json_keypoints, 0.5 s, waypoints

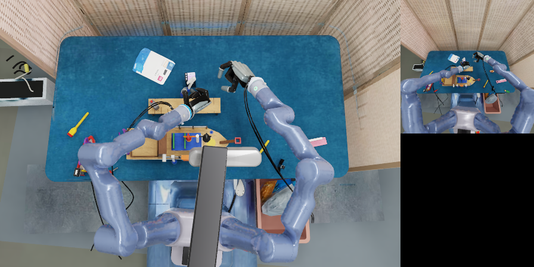R 564 -52 299, -34 80 -50, 94 31 -13, 34, tips -34 79 132, -32 136 132, -28 83 92, -42 84 79, -72 98 93. L 542 78 239, 81 50 -31, 16 -69 -70, 20, tips 16 83 123, 13 126 124, 15 85 84, 29 85 71, 58 99 87. Camera 167 9 1422, 17 1 -99, 6 -100 0
{"right": {"points": [604.3, -147.5, 358.3, 538.8, -59.9, 302.1, 589.2, -43.2, 294.9], "thumb": [-34.2, 79.3, 132.3], "index": [-32.1, 136.0, 132.2], "middle": [-27.8, 83.4, 92.0], "ring": [-41.9, 84.0, 78.5], "little": [-71.7, 97.5, 92.6]}, "left": {"points": [444.1, 18.1, 276.3, 544.7, 63.8, 225.4, 538.3, 91.6, 253.5], "thumb": [16.1, 82.9, 122.8], "index": [13.5, 126.5, 124.3], "middle": [15.0, 85.1, 84.4], "ring": [29.1, 85.0, 70.9], "little": [57.8, 98.9, 87.3]}}

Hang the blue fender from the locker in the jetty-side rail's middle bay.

{"right": {"points": [609.7, -133.1, 356.5, 542.8, -44.9, 303.4, 591.2, -28.2, 295.4], "thumb": [-34.3, 78.9, 132.5], "index": [-32.1, 136.2, 132.2], "little": [-71.6, 97.5, 92.5]}, "left": {"points": [424.6, -29.1, 249.5, 529.6, 22.7, 221.0, 525.3, 36.2, 238.6], "thumb": [16.2, 82.5, 123.1]}}
